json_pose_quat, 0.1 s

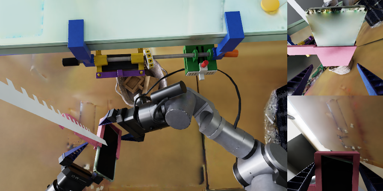R 311 115 178, -12 77 -63, -45 -61 -65, 94. L 239 154 194, 70 -69 16, -46 -61 -65, 102. Camera 253 2 924, 24 0 -97, 0 -100 0
{"right": {"position": [0.311, 0.115, 0.178], "rotation": [0.404, -0.883, 0.185, 0.155], "gripper": 0.094}, "left": {"position": [0.239, 0.154, 0.194], "rotation": [0.024, 0.477, -0.441, 0.760], "gripper": 0.102}}

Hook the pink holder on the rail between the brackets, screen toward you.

{"right": {"position": [0.322, 0.100, 0.175], "rotation": [0.397, -0.883, 0.231, 0.100], "gripper": 0.053}, "left": {"position": [0.239, 0.154, 0.193], "gripper": 0.103}}
